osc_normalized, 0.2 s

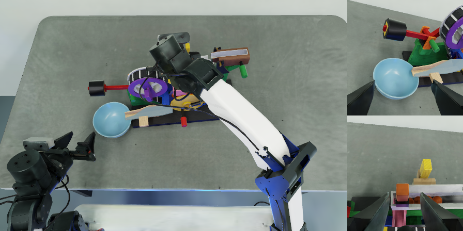R 444 9 267, 76 6 -65, 9 -100 2, 35. L 239 271 201, 87 -24 -44, -12 -95 29, 69. Camera -2 7 851, 43 2 -90, 2 -100 -1

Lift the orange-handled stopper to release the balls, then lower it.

[0.018, 0.002, -0.010, 0.000, 0.000, 0.000, 0.18, 0.000, 0.000, 0.000, 0.000, 0.000, 0.000, -0.58]
